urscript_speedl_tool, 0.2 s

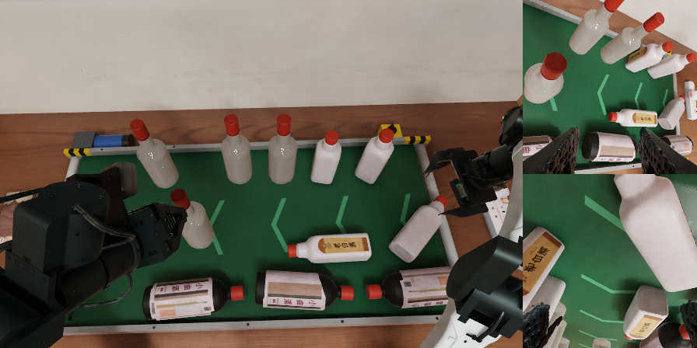R 354 659 312, -33 94 11, 23 19 -95, 90. L -143 464 181, 36 67 65, 86 -51 6, 43. Camera 843, -2 88 48, 100 2 0

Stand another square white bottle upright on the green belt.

speedl(in_tool([0.029, 0.034, 0.018, -0.29, 0.14, -0.57]), a=5) # right
rq_move(14) # right
speedl(in_tool([0.000, 0.000, 0.000, 0.00, 0.00, 0.00]), a=5) # left
rq_move(137) # left
